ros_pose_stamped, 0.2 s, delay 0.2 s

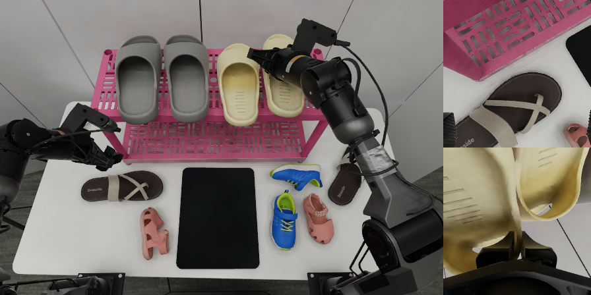R 484 -124 389, 78 24 -57, 1 92 39, 8. L 309 274 267, 38 -26 -89, -49 -87 5, 85. Camera 2 -3 866, 46 -1 -89, 0 -100 1
right_pose: {position: {x: 0.4841, y: -0.1243, z: 0.3890}, orientation: {x: 0.089, y: 0.883, z: 0.179, w: 0.426}}
right_gripper: {position: 0.0081}
left_pose: {position: {x: 0.3087, y: 0.2744, z: 0.2666}, orientation: {x: 0.941, y: -0.241, z: 0.223, w: 0.081}}
left_gripper: {position: 0.0851}

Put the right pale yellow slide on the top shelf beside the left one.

right_gripper: {position: 0.0000}
left_pose: {position: {x: 0.3102, y: 0.3112, z: 0.2161}, orientation: {x: 0.917, y: -0.353, z: 0.166, w: 0.079}}
left_gripper: {position: 0.0957}
